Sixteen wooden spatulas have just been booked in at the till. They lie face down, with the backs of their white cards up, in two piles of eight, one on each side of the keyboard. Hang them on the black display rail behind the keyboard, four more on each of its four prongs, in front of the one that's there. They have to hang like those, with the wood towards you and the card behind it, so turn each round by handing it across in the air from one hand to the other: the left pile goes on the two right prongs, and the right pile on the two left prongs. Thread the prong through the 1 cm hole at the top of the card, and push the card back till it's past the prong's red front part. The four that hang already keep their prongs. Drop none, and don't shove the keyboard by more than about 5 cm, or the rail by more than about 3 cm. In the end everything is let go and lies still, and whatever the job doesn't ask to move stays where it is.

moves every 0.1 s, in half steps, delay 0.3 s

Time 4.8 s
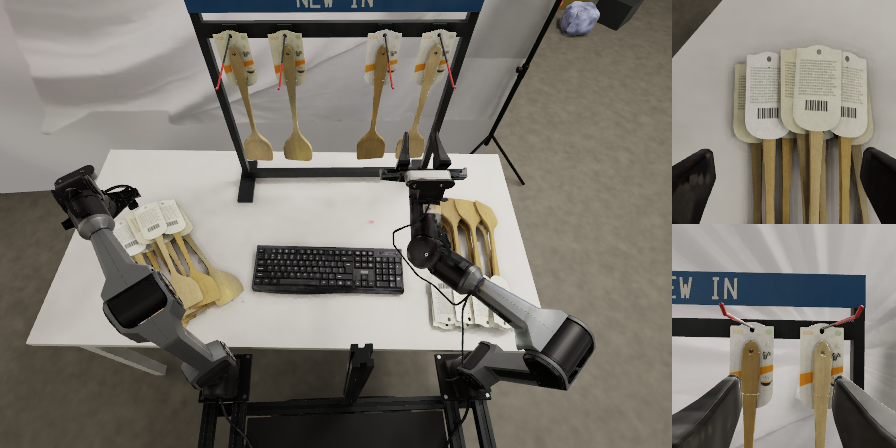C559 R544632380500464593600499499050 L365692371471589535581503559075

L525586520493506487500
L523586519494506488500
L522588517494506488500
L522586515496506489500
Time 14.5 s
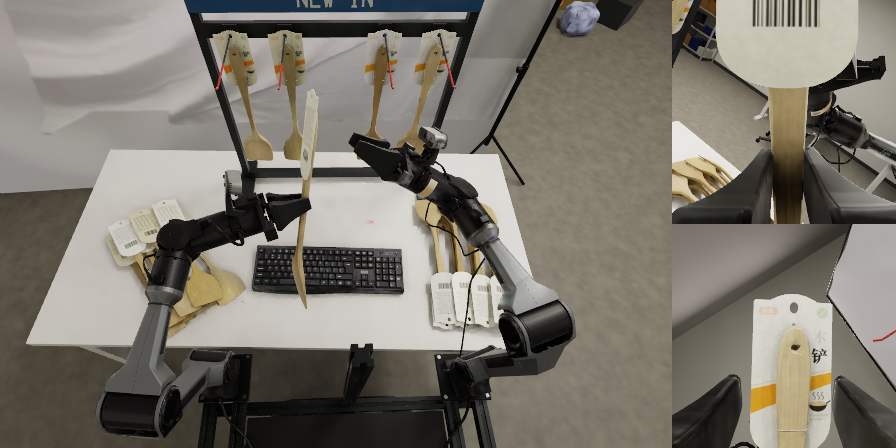C559 R510616361414453519489554584050 L490637345594498534528448419017

R494492485500492503500 L509478489505508497490
R497492488500494503500 L505484491504506498490
R497492490 L502486494
R497494490 L503488492
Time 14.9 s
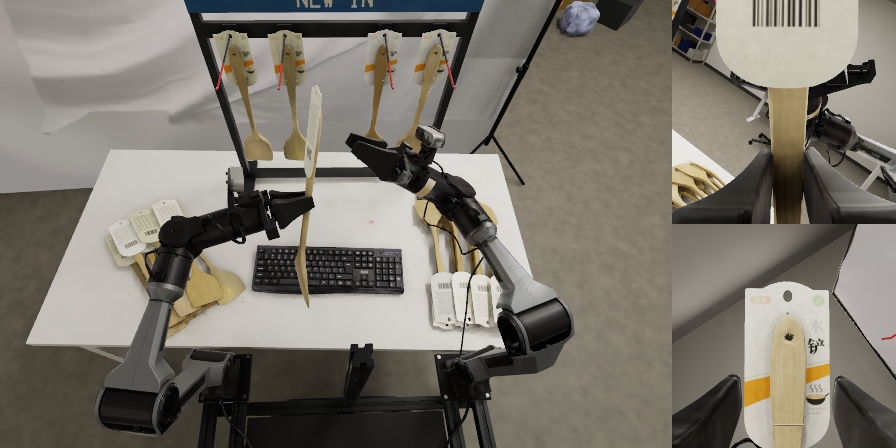C559 R509615360414452516486554583050 L492635344595496532526449418017

R499494489 L502488491
R499494492 L501490493
R499494494 L501494496
R500496497 L501496498
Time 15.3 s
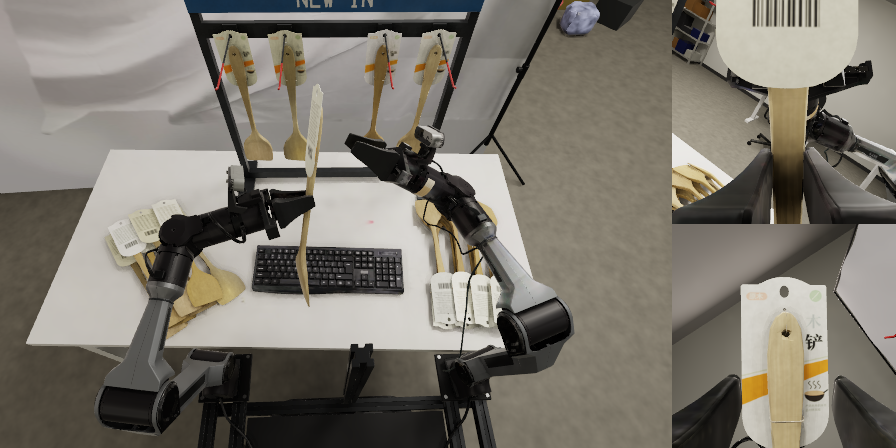C559 R508615359414452515485554583050 L492634344595496531525450417017

hold
hold
hold
R479480504503500505500
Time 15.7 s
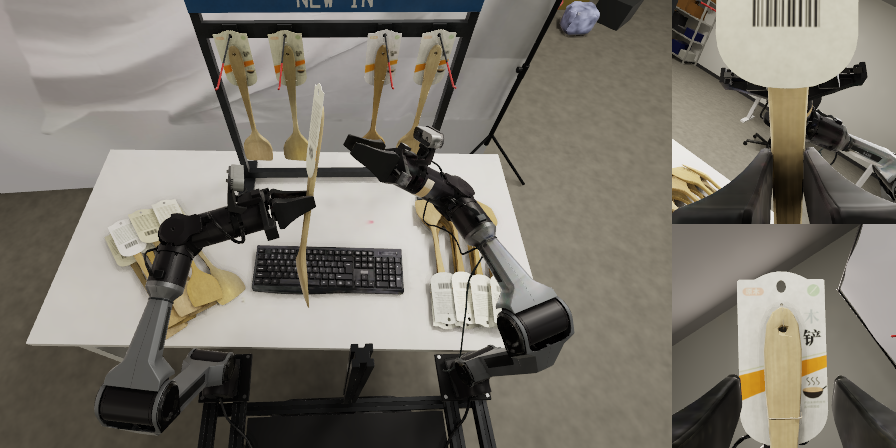C559 R508615358414452514484553583050 L492633343596495529523450416017

R457462506507500511500
R451464507507502508500
R460478509502504504500
R471490510
R477496510
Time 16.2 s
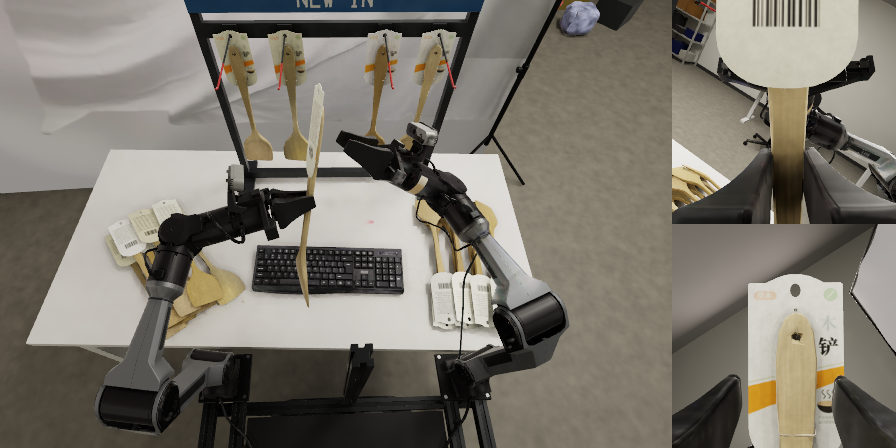C559 R505612357415448510480551584050 L492633343596495529523450416017

R480496509
R485496509
R485498509
R484498508
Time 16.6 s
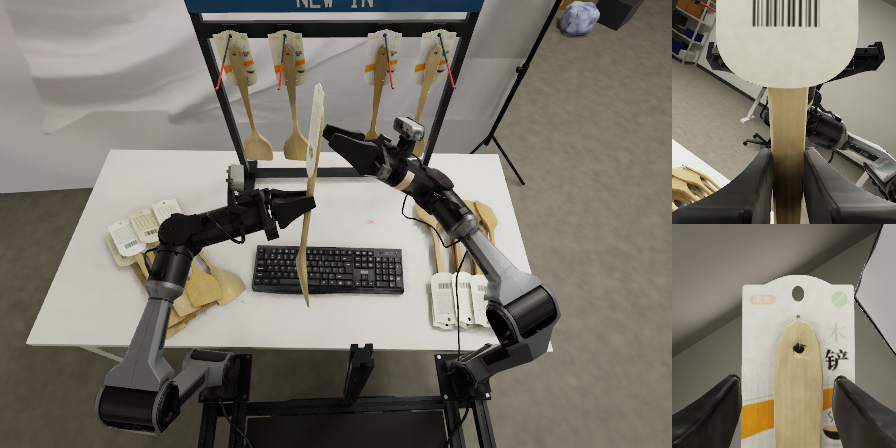C559 R498608358416447510479550584050 L492633343596495529523450416017

R484498508
R488500508
R495502509
R498502509
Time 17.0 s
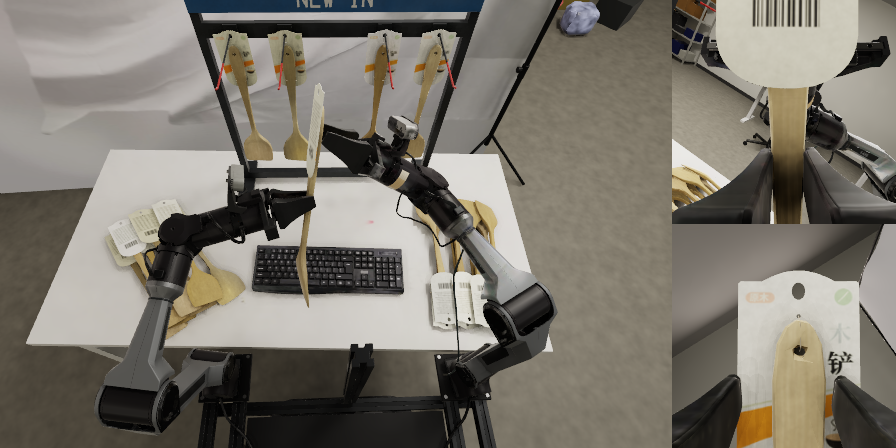C559 R496607357416447510479550584050 L492633343596495529523450416017

R498502509
R498502509501504498460
R498502509501504498460
R499502507500504500464
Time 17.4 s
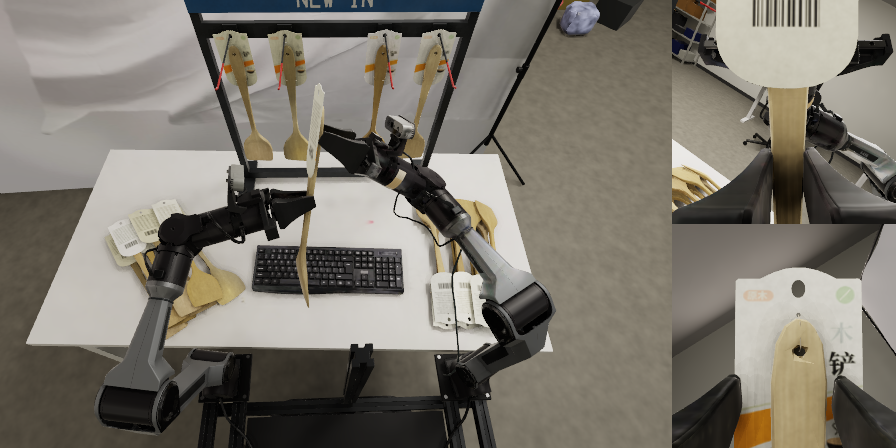C559 R495607357416447510479550584050 L492633343596495529523450416017

R500500503500502500474
R500500503500502500474
R502500501502502501474
hold
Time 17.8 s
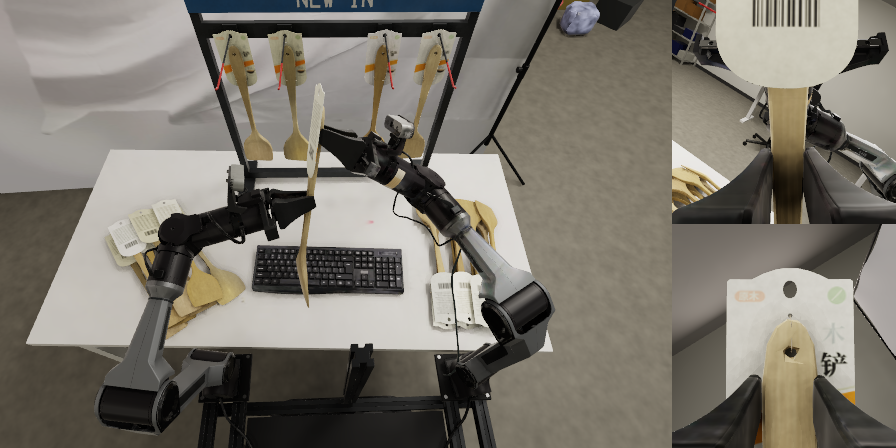C559 R495607358416447511480550584027 L493633343596495529522451416017

hold
hold
hold
hold
L499502502498500499540
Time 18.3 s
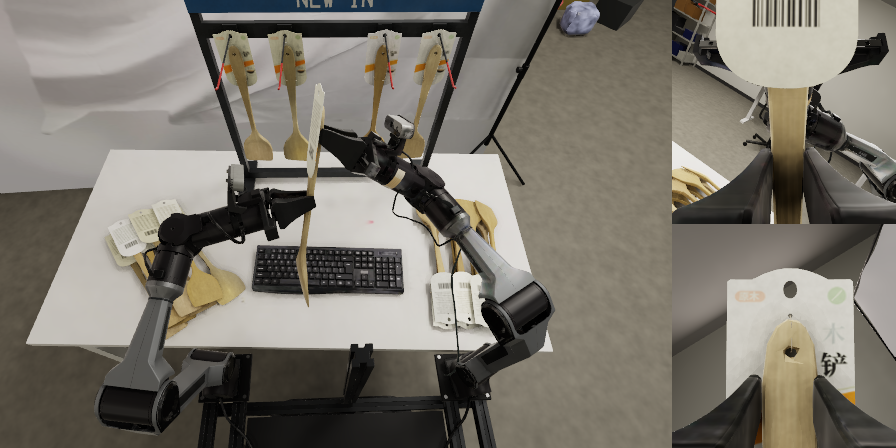C559 R495607358416446511480549585027 L493633343596495529522451416017

L499502502498500499540
L500502500500500500540
L499504502500500500540
L499504502500500500540
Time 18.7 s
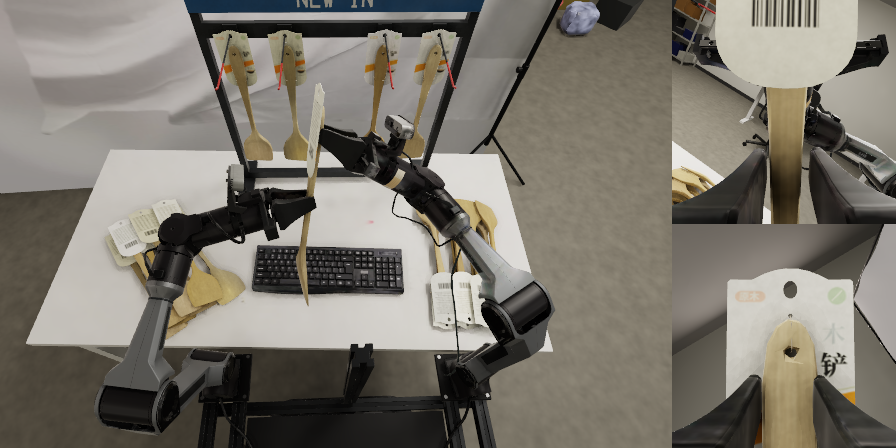C559 R495607358416446511481548586027 L492633343596494529522451416035

L499504502500500500525
L500502500502500501508
hold
hold
